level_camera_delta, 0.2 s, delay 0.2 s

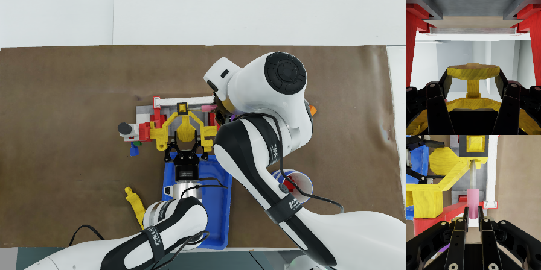R 34 645 159, -27 96 7, -6 -9 99, 17. L -60 734 93, -5 23 97, -100 0 -5, 64. Camera 858, 0 99 12, 100 0 0

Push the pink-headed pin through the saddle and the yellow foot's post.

R482502502500501502483 L500500500500500500460
